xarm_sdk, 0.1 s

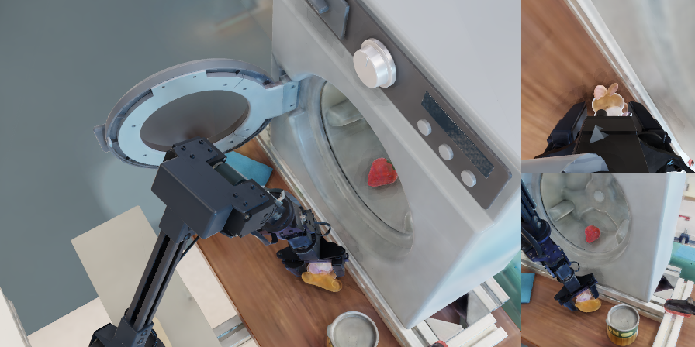R 300 36 28, 26 -21 -94, 77 -54 33, 47. Camera 56 -206 936, 24 41 -88, 86 -51 0
arm.set_servo_cartesian([299.9, 36.0, 28.2, 160.7, 1.2, 54.4])
arm.set_gripper_position(837)

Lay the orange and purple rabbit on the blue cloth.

arm.set_servo_cartesian([300.8, 33.4, 23.0, 160.5, 0.4, 52.9])
arm.set_gripper_position(838)
